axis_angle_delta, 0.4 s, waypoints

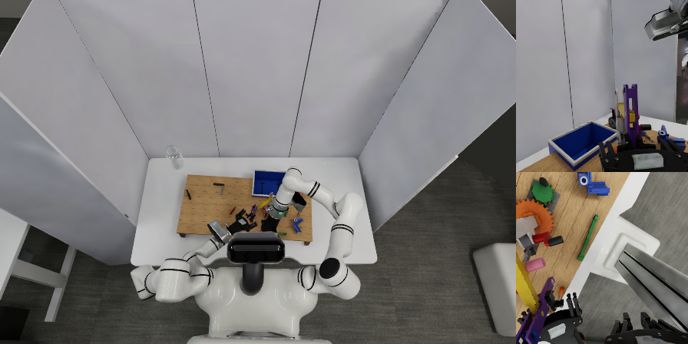R 210 -43 292, -39 27 -88, -85 -46 23, 21. L 329 11 221, 65 -75 -12, -75 -66 -2, 10. Camera -162 13 1510, 48 -2 -87, -1 -100 2

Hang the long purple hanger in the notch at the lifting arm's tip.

right rotation: -0.56 0.75 -0.36 0.1; gripper: 2.1
left position: -0.2 0.1 0.4; rotation: 0.73 0.55 -0.40 3.4; gripper: 0.0
